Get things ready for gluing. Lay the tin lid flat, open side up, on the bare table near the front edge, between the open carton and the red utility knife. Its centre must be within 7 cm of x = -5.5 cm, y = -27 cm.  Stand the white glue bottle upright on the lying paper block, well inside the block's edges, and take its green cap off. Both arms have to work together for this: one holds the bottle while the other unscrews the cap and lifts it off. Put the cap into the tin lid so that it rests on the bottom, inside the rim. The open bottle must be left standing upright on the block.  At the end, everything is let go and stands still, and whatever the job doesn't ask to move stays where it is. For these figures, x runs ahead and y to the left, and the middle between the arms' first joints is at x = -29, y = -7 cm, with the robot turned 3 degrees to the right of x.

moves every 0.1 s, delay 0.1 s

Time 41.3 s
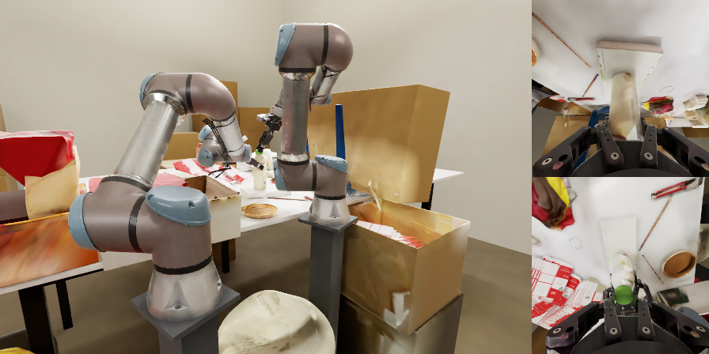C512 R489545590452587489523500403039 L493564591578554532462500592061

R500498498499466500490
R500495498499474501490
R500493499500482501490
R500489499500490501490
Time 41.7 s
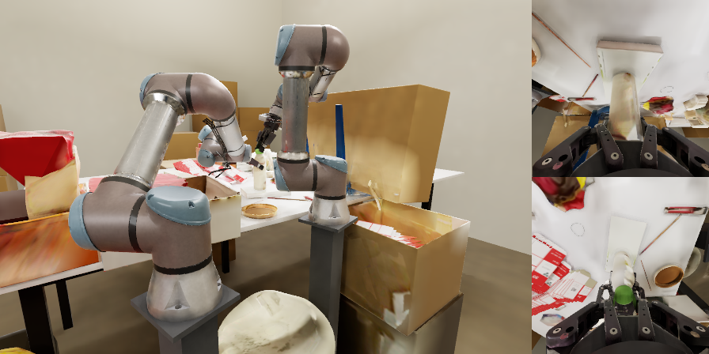C512 R489544590457587476548500412039 L493564591578554532462500593061

R500485499500495500490
R500483499
R500482500
R500482499 L500500500500500500528
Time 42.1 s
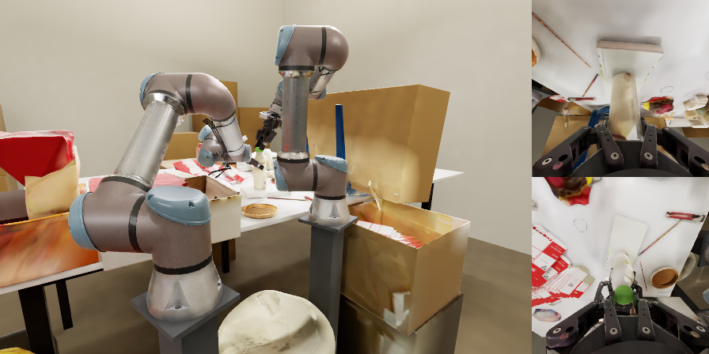C512 R489541590458587473553500415039 L493564591578554532462500593061

R500482498 L499500500500500500528
R502483496 L499500500500500500528
R503484493 L499500500500500500528
R505484489 L495497498500500500523
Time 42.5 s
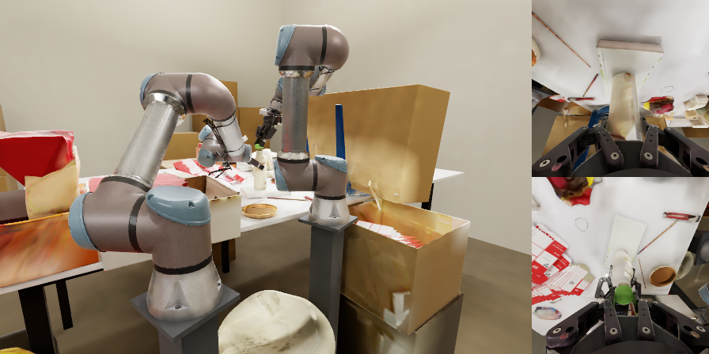C512 R489538589458587473554500416039 L494564591578554532462500593073

R506485486 L492494497500500500508
R507485485 L490492496
R507486485 L488489495
R506488485 L488488495
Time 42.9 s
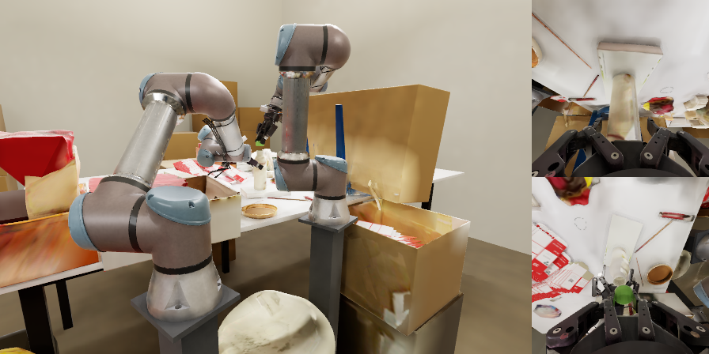C512 R490534586458587473554500416039 L492564591578554531462501593088

R506489485 L488489495
R505491487 L490490496
R505492489 L490491496
R504493490 L491491497
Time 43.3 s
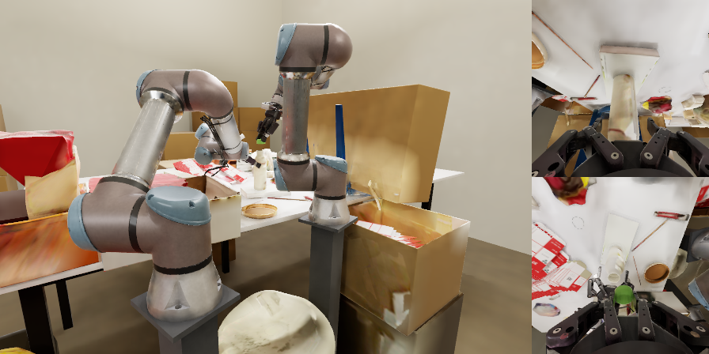C512 R492531583458587473554500416039 L490562590578554531462501593088

R504493491 L492492497
R504493491 L492492497
R504494492 L493492497
R504494492 L493493497
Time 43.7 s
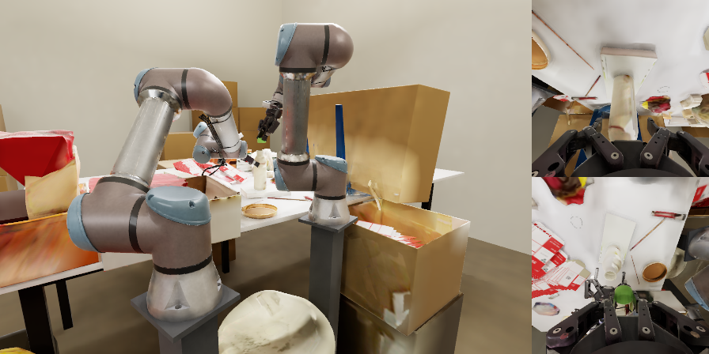C512 R493530581458587473554500416039 L488561589578554531462501593088

R503495493 L493493497
R503495494 L494493498
R503496494 L494494498
R502496495 L495494498
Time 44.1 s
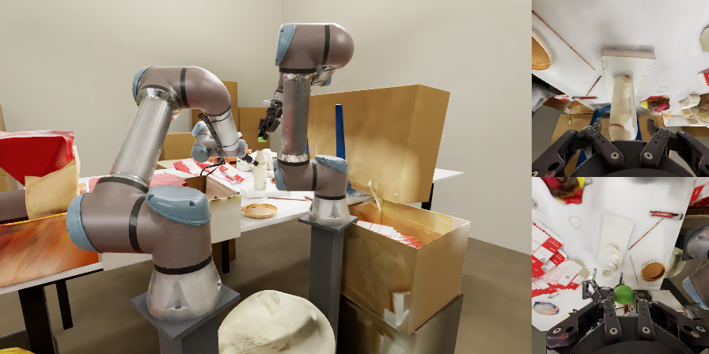C512 R493529579458587473554500416039 L487560589578554531462501593088

R502496495 L495495498
R502496496 L496495498
R502497496 L496495498
R502497496 L496495498
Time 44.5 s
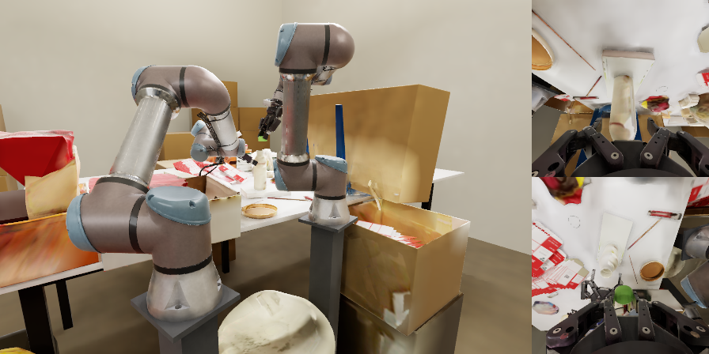C512 R494528578458587473554500416039 L486559588578554531462501593088

R502497496 L496495498
R502497496 L496495499
R502497496 L496495499
R502497496 L496495499
